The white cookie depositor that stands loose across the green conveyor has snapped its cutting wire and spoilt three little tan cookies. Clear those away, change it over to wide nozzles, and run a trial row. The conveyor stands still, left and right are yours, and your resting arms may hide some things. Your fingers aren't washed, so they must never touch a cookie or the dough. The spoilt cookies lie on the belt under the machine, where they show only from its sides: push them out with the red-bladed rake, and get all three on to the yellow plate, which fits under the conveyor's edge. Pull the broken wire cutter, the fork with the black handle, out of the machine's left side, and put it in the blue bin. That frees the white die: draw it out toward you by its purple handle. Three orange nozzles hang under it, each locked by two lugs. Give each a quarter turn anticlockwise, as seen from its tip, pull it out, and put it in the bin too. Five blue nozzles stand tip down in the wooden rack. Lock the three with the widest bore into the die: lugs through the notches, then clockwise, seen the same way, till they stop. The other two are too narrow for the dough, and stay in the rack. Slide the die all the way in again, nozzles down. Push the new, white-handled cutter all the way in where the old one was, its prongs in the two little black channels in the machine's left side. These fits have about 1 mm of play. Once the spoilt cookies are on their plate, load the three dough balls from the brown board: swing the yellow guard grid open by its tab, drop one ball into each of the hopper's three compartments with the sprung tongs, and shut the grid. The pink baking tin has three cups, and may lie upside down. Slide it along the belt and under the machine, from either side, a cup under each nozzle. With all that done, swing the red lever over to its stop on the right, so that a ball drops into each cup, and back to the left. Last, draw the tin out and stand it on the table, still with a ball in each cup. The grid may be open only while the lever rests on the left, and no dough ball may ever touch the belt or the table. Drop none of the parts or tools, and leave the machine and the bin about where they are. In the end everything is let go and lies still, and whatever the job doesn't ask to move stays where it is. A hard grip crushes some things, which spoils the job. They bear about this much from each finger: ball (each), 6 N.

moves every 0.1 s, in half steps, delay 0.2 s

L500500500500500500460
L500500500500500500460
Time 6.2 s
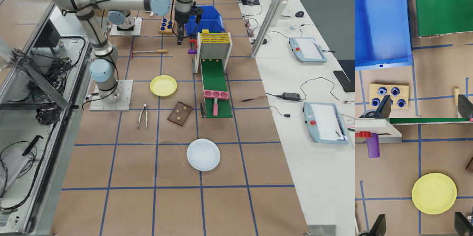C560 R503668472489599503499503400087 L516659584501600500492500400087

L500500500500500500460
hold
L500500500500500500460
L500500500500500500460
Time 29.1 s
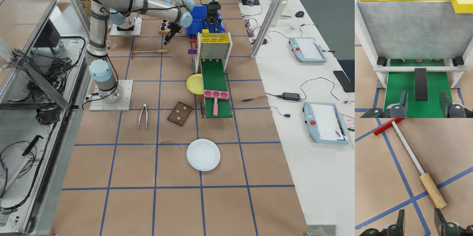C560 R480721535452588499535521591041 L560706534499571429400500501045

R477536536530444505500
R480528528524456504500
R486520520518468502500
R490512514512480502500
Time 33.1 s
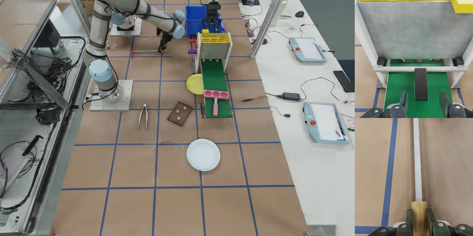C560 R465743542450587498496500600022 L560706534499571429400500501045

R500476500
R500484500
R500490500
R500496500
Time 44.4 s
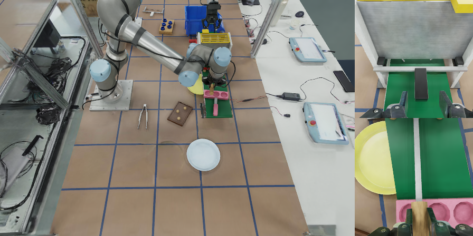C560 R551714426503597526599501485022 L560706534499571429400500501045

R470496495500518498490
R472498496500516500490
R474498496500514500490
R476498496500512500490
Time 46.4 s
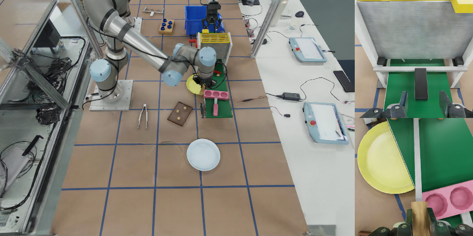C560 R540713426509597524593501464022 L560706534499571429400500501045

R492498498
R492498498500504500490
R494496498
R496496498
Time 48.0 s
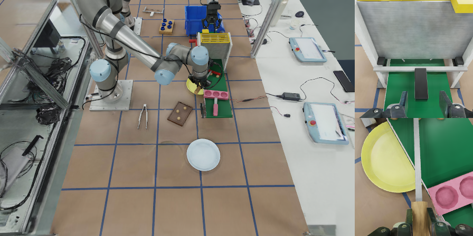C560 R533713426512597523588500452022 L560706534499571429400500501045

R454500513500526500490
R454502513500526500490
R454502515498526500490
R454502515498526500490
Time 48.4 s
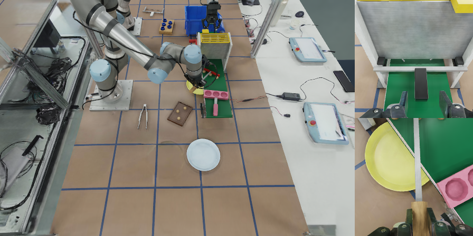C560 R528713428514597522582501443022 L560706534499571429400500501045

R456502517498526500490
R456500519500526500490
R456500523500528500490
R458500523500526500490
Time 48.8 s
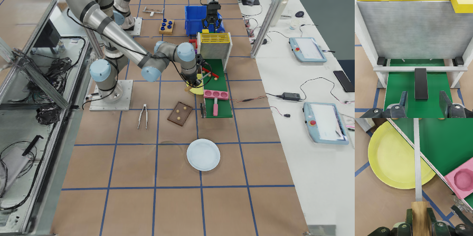C560 R523713429516597520576500435022 L560706534499571429400500501045

R458500525500526500490
R458502525500526500490
R458502527500526500490
R460502529500526500490
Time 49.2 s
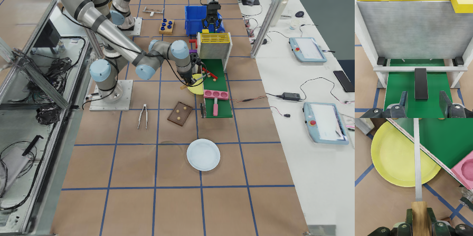C560 R517713432519597517567500426022 L560706534499571429400500501045

R460502529500526500490
R462500529500526500490
R463500531500526500490
R463500531500526500490
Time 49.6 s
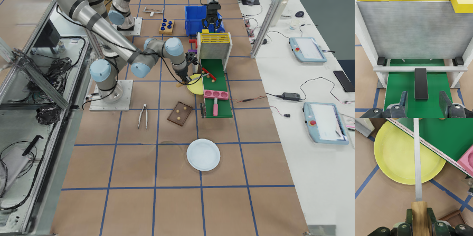C560 R512713435521597515559500419022 L560706534499571429400500501045

R465500533500526500490
R465500535500526500490
R465502537500526500490
R467502537500526500490
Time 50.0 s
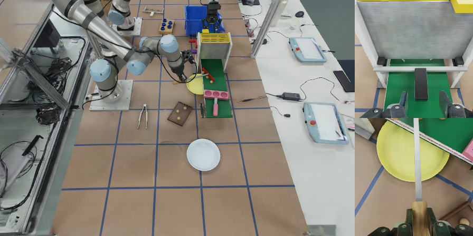C560 R508713439522597513549500413022 L560706534499571429400500501045

R469502537500526500490
R469502537500526500490
R471500539498526502490
R471500539498526502490
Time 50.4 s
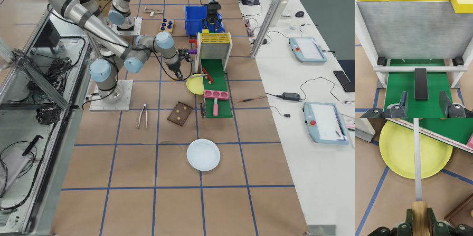C560 R504713443523597511540501409022 L560706534499571429400500501045

R471500541498526500490
R473500540500526500490
R475500540500526500490
R475500542500526500490
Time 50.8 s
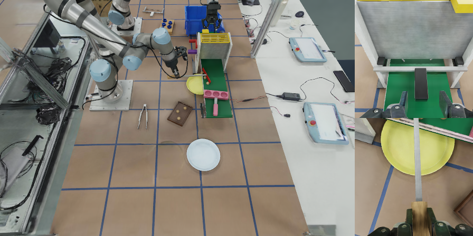C560 R500713448524597507529500404022 L560706534499571429400500501045

R477500542500526500490
R479502540500524500490
R483502532500520500490
R485502530500518500490
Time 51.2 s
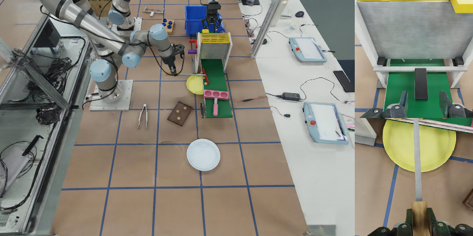C560 R497713453525597505518500402022 L560706534499571429400500501045

R486500528500516500490
R486500528500516500490
R488500528500516500490
R488500526500514500490
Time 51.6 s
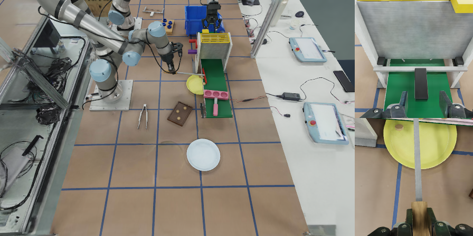C560 R495713456525597503510500400022 L560706534499571429400500501045

R490500524500514500490
R490500522498512500490
R492502518498510500490
R492500514498506500490
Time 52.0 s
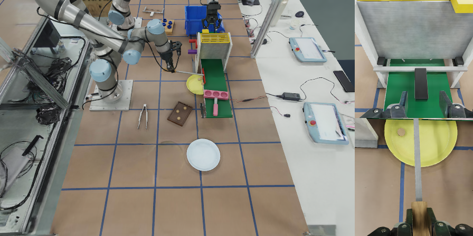C560 R494713459525597501503501400022 L560706534499571429400500501045

R490500510
R488498506
R488498504500502500490
R486498504
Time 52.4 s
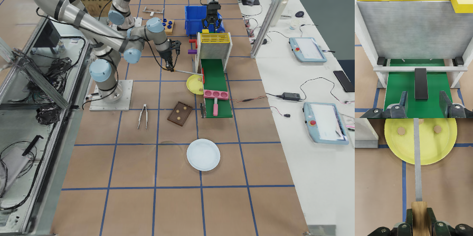C560 R493713461525597500500500400022 L560706534499571429400500501045

R488498504
R490488502
R490478502
R494478502
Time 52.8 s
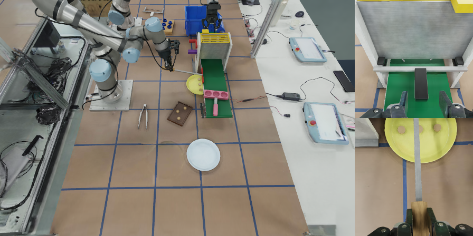C560 R491712462526597500499500400022 L560706534499571429400500501045

R496482502
R498488502
R500494500
hold
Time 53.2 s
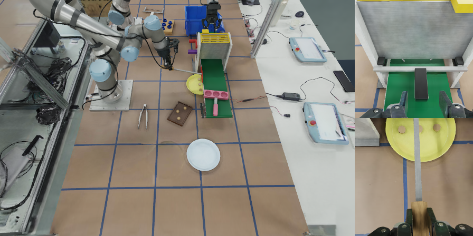C560 R490710462525597500499500400022 L560706534499571429400500501045

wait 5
R498498498
R492492494498494502490
R484482484494484504490
R472470474490474504490
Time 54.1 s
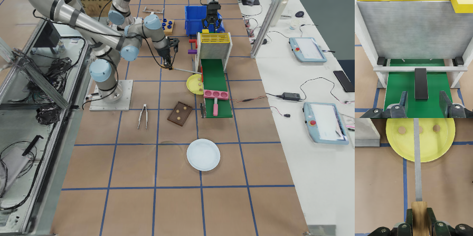C560 R490710462525597500499500400022 L560706534499571429400500501045

R459460465486464506490
R447450459482456508490
R435444453480448510490
R425438451480442512490
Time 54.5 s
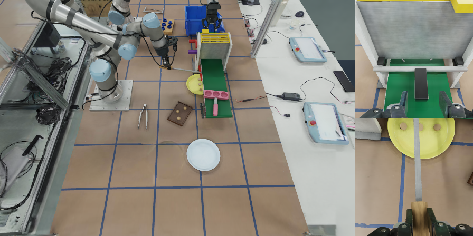C560 R487706459524597499509496400022 L560706534499571429400500501045

R417438453480440512490
R411440456480438514490
R409444462482440514490
R411450468484444514490
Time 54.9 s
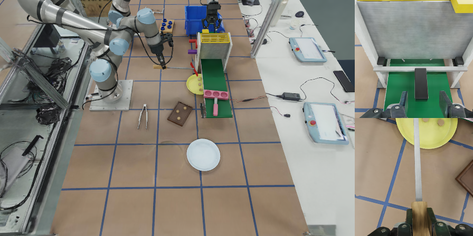C560 R479699454520598495532489406022 L560706534499571429400500501045

R420456473486450512490
R432464479490458510490
R450474487492470508490
R466484491496480506490
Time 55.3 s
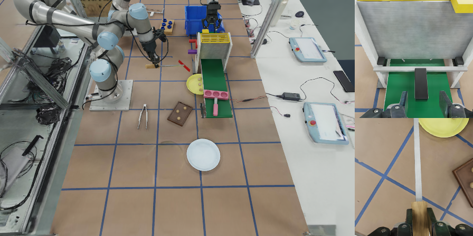C560 R468693449515599493554485417022 L560706534499571429400500501045

R480490494498490504490
R490496498
R496498498
hold
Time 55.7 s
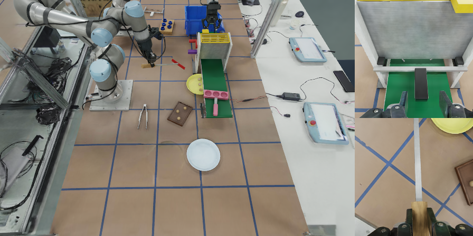C560 R464691448513599492563485423022 L560706534499571429400500501045

R502500502500496500490
R506500508500490502490
R514502520502476504490
R525504536504462508490
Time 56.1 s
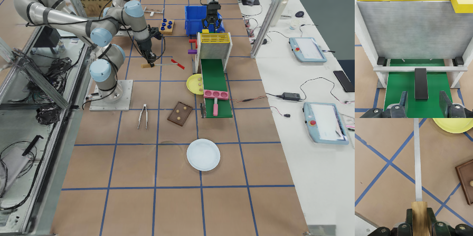C560 R463690448513599492563486424022 L560706534499571429400500501045

R537506553506444512490
R547510571506428516490
R553516587508414520490
R560526605510400522490
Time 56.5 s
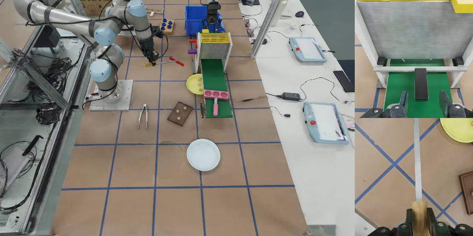C560 R466691451511599495574489434022 L560706534499571429400500501045

R562536623514388524490
R562546641516380526490
R559558657518372528490
R553572673520366528490
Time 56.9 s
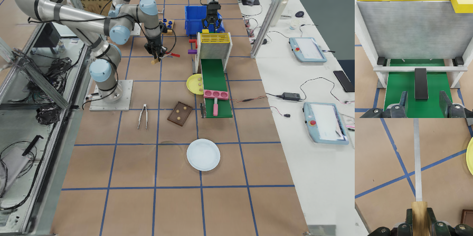C560 R473693463502600502595498468022 L560706534499571429400500501045

R543584687524364528490
R529598698526362528490
R513612704528362528490
R498622706530364527490
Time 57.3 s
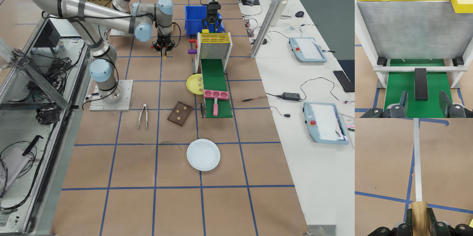C560 R479699480490599507598509515022 L560706534499571429400500501045

R479630704530370527490
R463636699532376527490
R449638689530384527490
R437638675530392527490
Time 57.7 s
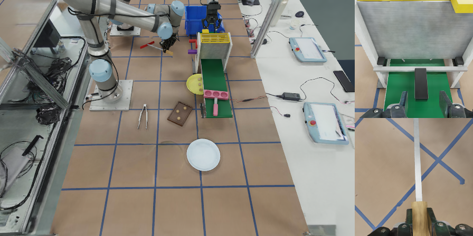C560 R480714507472596508568514572022 L560706534499571429400500501045

R431632657528402526490
R428622637526416524490
R432606613522428522490
R440588589518444518490
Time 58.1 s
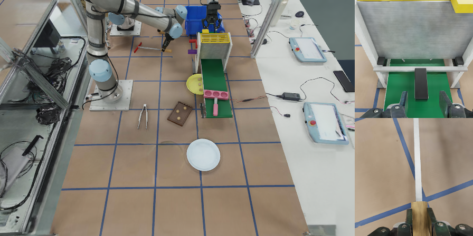C560 R474730528458591503526509596022 L560706534499571429400500501045

R453564565512460512490
R469542541508474508490
R480526524504486504490
R490514512502492502490
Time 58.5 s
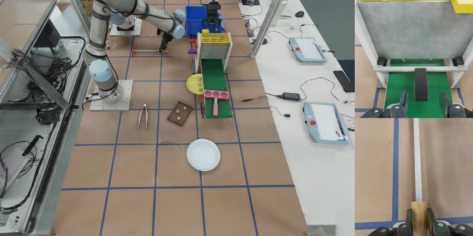C560 R467741540451587499501502600022 L560706534499571429400500501045

R494508508
R496504504
R496504504
R498502502
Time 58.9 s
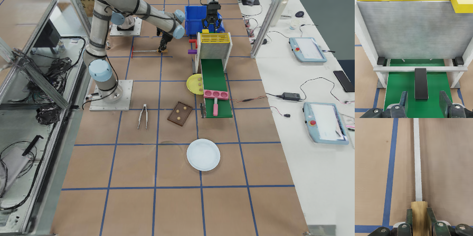C560 R466743542450587498496500600022 L560706534499571429400500501045

hold
hold
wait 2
R500500500500502500520
R500500500500500500520
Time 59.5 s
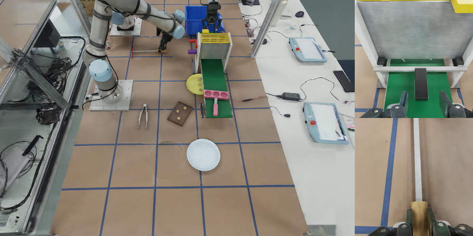C560 R465744542450587497496500600022 L560706534499571429400500501045

R500500500500500500520
R500500498500500500520
R500500498500500500515
hold
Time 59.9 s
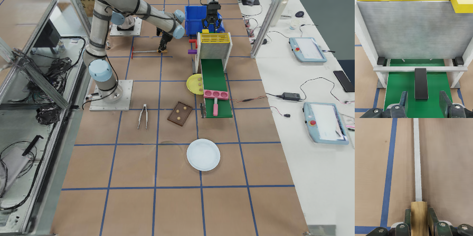C560 R465744542450587498496500600033 L560706534499571429400500501045

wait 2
R504496500500502498500
R514486502498510490500
R530470503496522478500
R548452505493536464500
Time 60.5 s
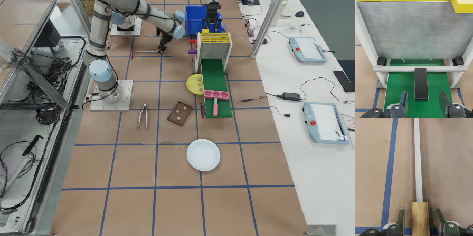C560 R465744542450587498496500600042 L560706534499571429400500501045

R564430507493552450500
R578408507497566440500
R586386507501576434500
R588370504507584432500
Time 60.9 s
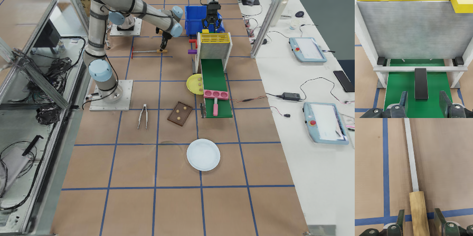C560 R471739542462593501510503600042 L560706534499571429400500501045

R584358503513588434500
R576354499519588438500
R564360497523580446500
R550376495523568454500
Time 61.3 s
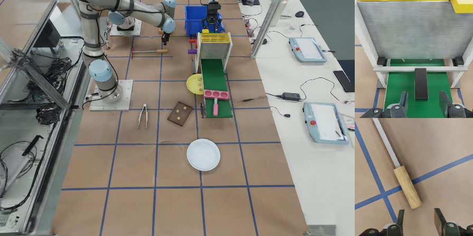C560 R481724543492599510542494591042 L560706534499571429400500501045

R534404495519552466500
R522436498514534478500
R512462500510520488500
R506480500506510494500
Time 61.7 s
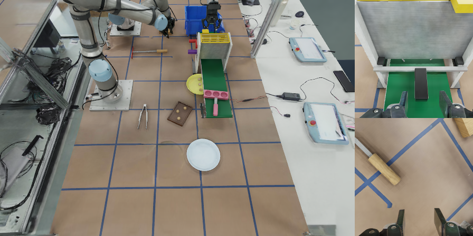C560 R488709542516597518563476574042 L560706534499571429400500501045

R502490500
R500496500
hold
hold
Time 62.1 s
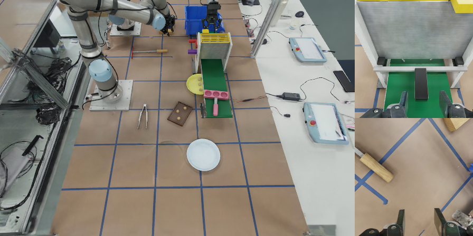C560 R489706542521596520567471569042 L560706534499571429400500501045

R504502500502506498500
R510504496502512498500
R518508492504522496500
R526512488506532494500
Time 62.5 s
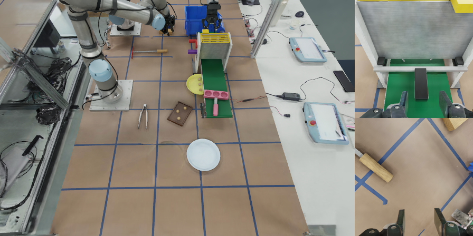C560 R489706542522596520567470568042 L560706534499571429400500501045

R534516483510542492500
R540520479512550492500
R546520473516558490500
R549522469520566488500
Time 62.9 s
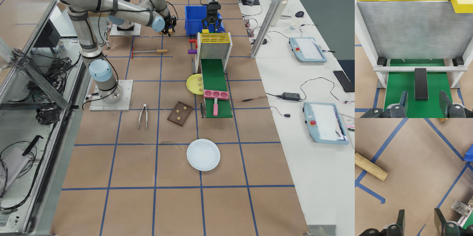C560 R492707541527594520574467558042 L560706534499571429400500501045

R551520463524572486500
R553518459530578485500
R553516453534584483500
R553514449538588483500
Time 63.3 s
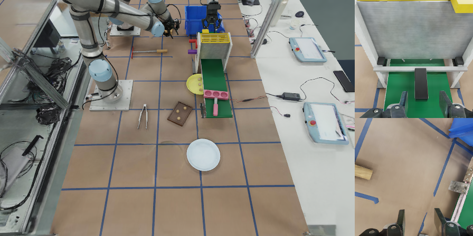C560 R498709537536591519585459534042 L560706534499571429400500501045

R551510445542590481500
R547506441546590481500
R543502437550592479500
R539498433554590479500
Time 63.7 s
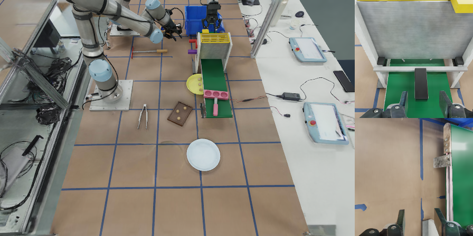C560 R504710532550585517587450495042 L560706534499571429400500501045

R533494429558590477500
R529490427560588477500
R523486426562584477500
R517484424564580477500
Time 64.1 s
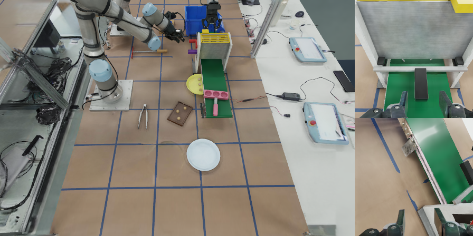C560 R509710524563577513572449453042 L560706534499571429400500501045

R511482426564576477500
R507480426564572477500
R501478430562566477500
R499478432560562477500
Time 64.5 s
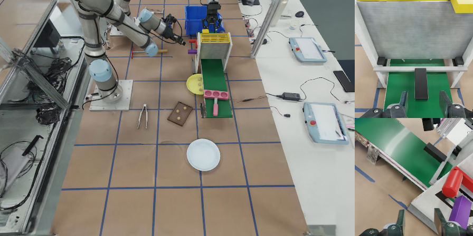C560 R511708516573568509549458423042 L560706534499571429400500501045

R495478438556556479500
R493480442550548479500
R493482448544542483500
R491486456538534485500
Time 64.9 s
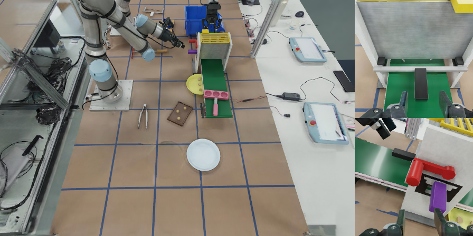C560 R511705507582558504519480404042 L560706534499571429400500501045

R493488466530526487500
R496492476522518492500
R498496484514512494500
R498500490508508498500
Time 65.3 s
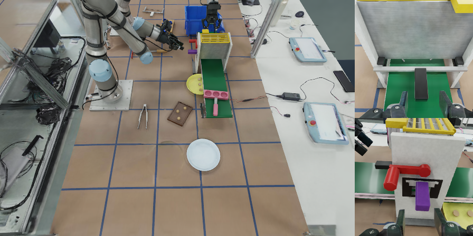C560 R510702502586552500503496400042 L560706534499571429400500501045

R500502494
hold
hold
hold
